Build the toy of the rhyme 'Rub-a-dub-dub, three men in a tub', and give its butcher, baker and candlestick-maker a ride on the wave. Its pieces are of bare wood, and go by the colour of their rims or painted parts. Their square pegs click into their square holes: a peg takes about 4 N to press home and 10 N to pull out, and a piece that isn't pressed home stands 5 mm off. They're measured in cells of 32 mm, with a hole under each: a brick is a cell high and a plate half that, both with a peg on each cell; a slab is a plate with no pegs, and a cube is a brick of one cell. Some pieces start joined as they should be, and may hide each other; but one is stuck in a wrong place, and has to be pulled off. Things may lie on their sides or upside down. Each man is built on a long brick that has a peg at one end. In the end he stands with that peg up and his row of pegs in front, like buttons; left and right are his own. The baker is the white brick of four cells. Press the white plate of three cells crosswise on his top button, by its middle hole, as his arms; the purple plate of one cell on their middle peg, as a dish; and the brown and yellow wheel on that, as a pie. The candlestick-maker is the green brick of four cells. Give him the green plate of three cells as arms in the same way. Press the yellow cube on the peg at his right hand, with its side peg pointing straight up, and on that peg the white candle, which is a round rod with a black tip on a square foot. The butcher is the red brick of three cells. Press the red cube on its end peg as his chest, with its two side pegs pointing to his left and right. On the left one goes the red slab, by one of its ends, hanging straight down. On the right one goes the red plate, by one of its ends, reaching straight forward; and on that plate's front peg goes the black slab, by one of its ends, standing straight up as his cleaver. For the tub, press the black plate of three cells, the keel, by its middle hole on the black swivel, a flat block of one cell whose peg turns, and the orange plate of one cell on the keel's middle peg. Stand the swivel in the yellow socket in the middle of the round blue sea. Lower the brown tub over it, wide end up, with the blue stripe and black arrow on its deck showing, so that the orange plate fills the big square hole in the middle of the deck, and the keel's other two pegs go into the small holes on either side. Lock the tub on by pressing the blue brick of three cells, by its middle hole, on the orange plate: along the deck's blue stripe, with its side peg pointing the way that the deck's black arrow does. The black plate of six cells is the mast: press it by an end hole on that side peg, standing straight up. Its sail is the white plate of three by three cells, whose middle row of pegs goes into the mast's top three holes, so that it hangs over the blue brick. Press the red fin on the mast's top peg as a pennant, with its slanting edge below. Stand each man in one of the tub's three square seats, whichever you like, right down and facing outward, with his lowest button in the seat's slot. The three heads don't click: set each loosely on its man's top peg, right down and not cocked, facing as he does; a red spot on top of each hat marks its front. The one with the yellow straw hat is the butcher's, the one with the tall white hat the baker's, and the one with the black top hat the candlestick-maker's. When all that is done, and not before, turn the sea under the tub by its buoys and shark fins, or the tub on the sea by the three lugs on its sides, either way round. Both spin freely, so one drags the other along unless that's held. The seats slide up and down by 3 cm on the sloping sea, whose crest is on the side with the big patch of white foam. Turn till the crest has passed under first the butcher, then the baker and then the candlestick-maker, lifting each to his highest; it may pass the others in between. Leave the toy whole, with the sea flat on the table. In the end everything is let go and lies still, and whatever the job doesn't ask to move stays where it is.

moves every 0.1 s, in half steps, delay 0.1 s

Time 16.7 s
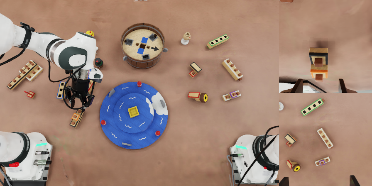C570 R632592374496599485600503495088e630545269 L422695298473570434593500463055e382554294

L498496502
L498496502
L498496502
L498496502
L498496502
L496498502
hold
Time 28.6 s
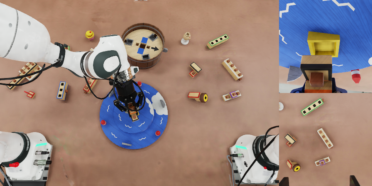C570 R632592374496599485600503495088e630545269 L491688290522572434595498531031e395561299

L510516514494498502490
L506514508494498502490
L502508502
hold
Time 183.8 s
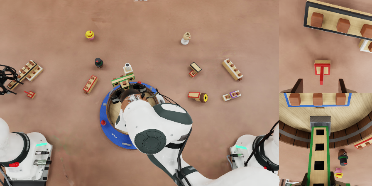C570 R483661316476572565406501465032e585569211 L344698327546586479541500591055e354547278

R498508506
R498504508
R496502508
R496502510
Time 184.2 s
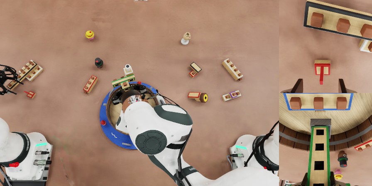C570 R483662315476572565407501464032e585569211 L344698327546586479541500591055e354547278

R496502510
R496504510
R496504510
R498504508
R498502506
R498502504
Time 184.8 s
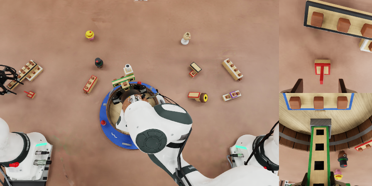C570 R483663316476572565407501464032e585569212 L344698327546586479541500591055e354547278

R498502504
R498502504
R498502506
R498504506
R498504506
R498504506
R498506504
R498510504
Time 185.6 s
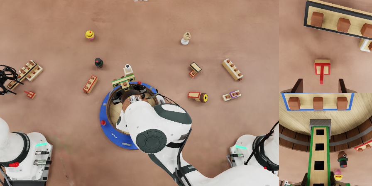C570 R483663316475572565407500464032e584569212 L344698327546586479541500591055e354547278

R498512504
R500514504
R502518502
R502518500
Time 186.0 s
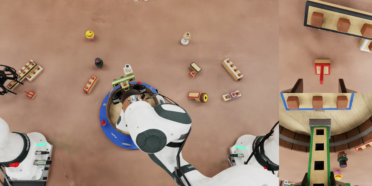C570 R483664316475572565407500464032e584570212 L344698327546586479541500591055e354547278

R502514498
R502510498
R502506500
R502504500
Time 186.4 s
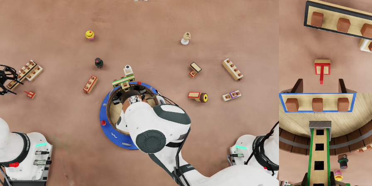C570 R483665316475572565407501464032e583571211 L344698327546586479541500591055e354547278

R502504500
R502504500
hold
hold
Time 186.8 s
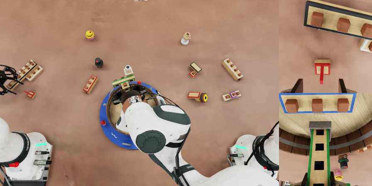C570 R483666316476571566406500465032e583571211 L344698327546586479541500591055e354547278

hold
hold
hold
hold
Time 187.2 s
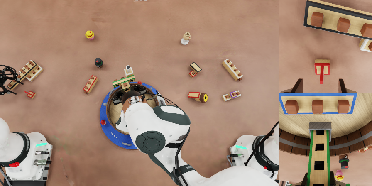C570 R483666316476571566406500465032e582572211 L344698327546586479541500591055e354547278

hold
R500506498
R500512498
R500514498
R500518498
R500520500
R500514500
R500514500
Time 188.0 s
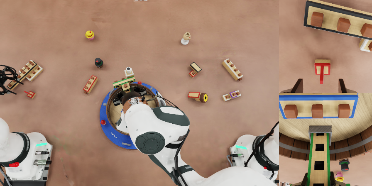C570 R483668316476571566406501465032e582572210 L344698327546586479541500591055e354547278

R500514500
R500510502
R500508502
R500504502
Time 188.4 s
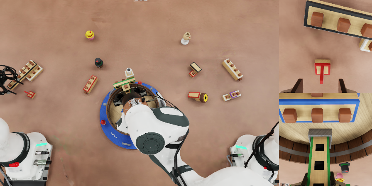C570 R483670316476571566406501465032e581573210 L344698327546586479541500591055e354547278

hold
hold
L502508498
R500500500 L506514496
R500500500500500500523 L516532492
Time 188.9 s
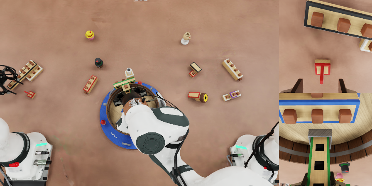C570 R483670316476571566406500465032e581573210 L344698327546586479541500591055e354547278

R500500500500500500523 L524550488
R500500500500500500523 L530564485
R500500500500500500517 L534576487
R500494494 L530574489
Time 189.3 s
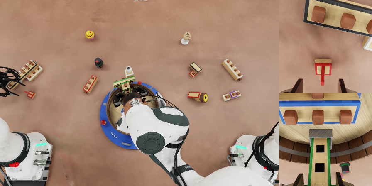C570 R483670316476571566406500465053e581573210 L346701326547586480540499592055e353547279

R502488490 L526568493
R504482484 L520558496
R506474476 L516550498
R509468470 L512540500
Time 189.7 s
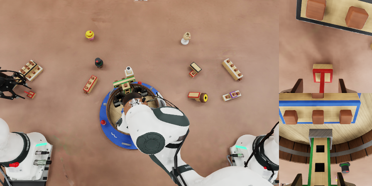C570 R483670316476571566406500465055e581573210 L349707324547586479540500592055e352549283

R513468468 L508532500
R519472470 L508528500
R521478472 L506526502
R522480476 L506524502
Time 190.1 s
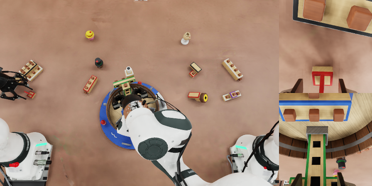C570 R483666313474570567407499464055e584573208 L350708324547586479540500591055e351550285

R522482478496504496500 L506524502
R522482478496504496500 L506522500
R520486480496504496500 L506518498
R520490482496502496500 L502510500
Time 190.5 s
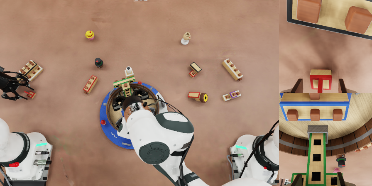C570 R483664311474570567407500464055e586572206 L351711324546586479541500591055e351550286

R518494484496502496500
R518498488496502496500 L498498502
R518498488496502496500 L498494504
R518498490496502496500 L498494504
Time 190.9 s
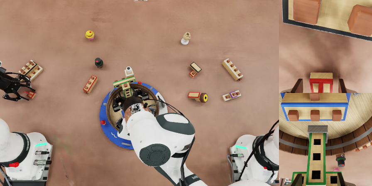C570 R484663310474570567407500464055e587572205 L351712323546586479541501591055e351551288

R514498488496502496500 L498494504
R510498490 L498494504
R504500492 L498494504
R502502496 L498494502
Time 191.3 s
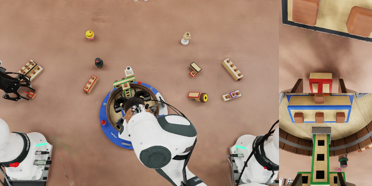C570 R486662309476570567406501466055e589571205 L351712324546586479541500591055e351551288

L500496500
L500496498
L500496498
R498500504 L500496498
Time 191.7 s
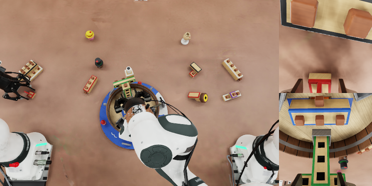C570 R486663309476572566406500466055e589570205 L351712324546586479541500591055e351551288

R498500504 L500496498
R498500504 L500496498
R498500504 L500496498
R498500504 L500496498
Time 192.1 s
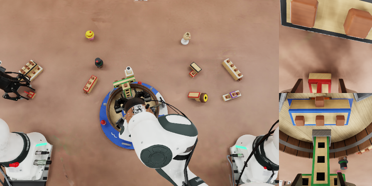C570 R486663309476572566406501466055e589570206 L351712324546586479541500591055e351551288

R498500504 L500496498
R500492498500502502500 L500496498500498500460
R504484494 L500498498500498500460
R522466498496512508500 L502498498500498500460
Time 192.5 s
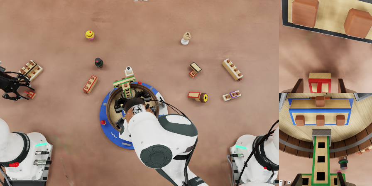C570 R486662309476571566406501466055e590570206 L351712324546586479541500591045e351551288

R538450501492520512500 L502500496500500500462
R568440517486536522500 L502500496500500500469
R591438528481548530500 L502500496500500500469
R613452542475560539500 L502490496500500500469
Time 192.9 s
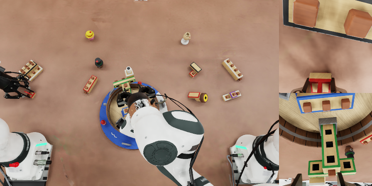C570 R492655313479571567403495476055e594568205 L351711324546586480541500591031e351551287

R627466551471566543500 L502480498
R629482553471570545500 L500454498
R627492551471572547500 L498432500
R621496546471574547500e538478507 L496424510500514502490
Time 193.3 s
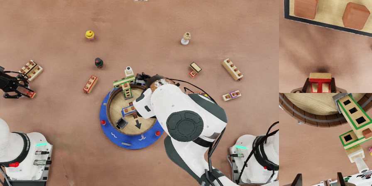C570 R510648323487576564404475510055e600564205 L351708325548586480540499591031e352550285

R617498542473574547500e534480507 L492426518498528506490
R613498538471574547500 L489442534498548508490
R609500534471574547500 L487456554496564508490
R605500530471574545500 L487470570496578508490
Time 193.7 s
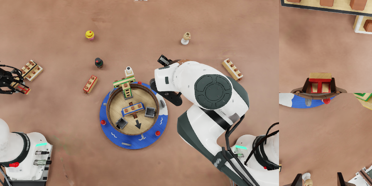C570 R530647333494581558422460548055e604561206 L351697327545586476553496585031e356546277

R603500526471576543500 L488480578496588506490
R598500522473576543500 L486492578496594504490
R596498522473578541500 L484504578494594504490
R599496524475578539500 L482510578494596504490
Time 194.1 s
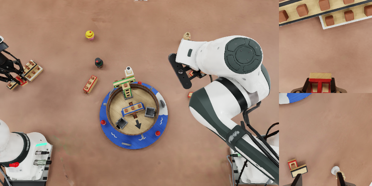C570 R547648339498588547455457578055e606559208 L351690335530587461582497557031e358547280

R599494524475580537500e494494510 L480512578494596504490
R598490522475580537500e492496512 L482512580494596504490
R594490516475580537500 L482508582494594504490
R590492512473580535500 L484506586494594504490
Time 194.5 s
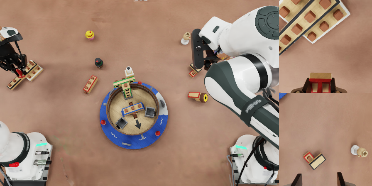C570 R564648343500594535497465594055e605557211 L350688344508588453599498513030e359549287

R586494508473580535500 L484506590496594504490
R584496506471582533500 L486506590496588504490
R578494504471582533500 L486508590496582504490
R574494500471580531500 L488512586496570504490
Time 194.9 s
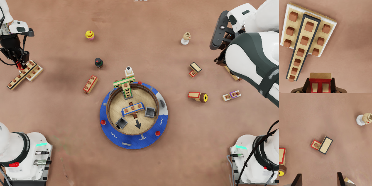C570 R581648344498598522539481590055e603556215 L349686354486588454595499469030e361551291

R568492501471580531500 L488516584496560504490
R562492499469580531500e495478552 L489530572496544504490
R560492499467580531500e501474560 L491546564496534504490
R556496497467580531500 L495560550496522504490
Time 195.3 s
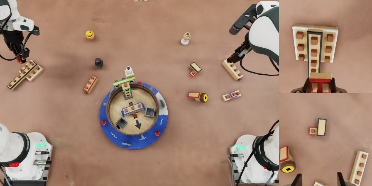C570 R596650343493599509573499568055e601555220 L347684361474587459584499445030e362552294

R558498497465580529500 L497570544498516502490
R556500495465578527500 L499572540500510502490
R556502493463578525500 L499572536502510502490
R554504493462578523500 L497566536502508504490
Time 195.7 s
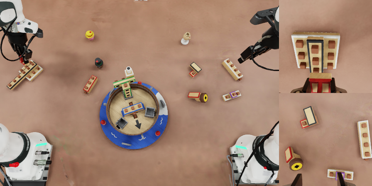C570 R609652340483598496593517532055e602551229 L348690363473587458581498442030e361554298

R552508491460578523500 L495560534502506504490
R550514491460578521500 L495548534502506506490
R550518489458576521500 L495540534504506506490
R548528487456576519500 L495534534504504506490
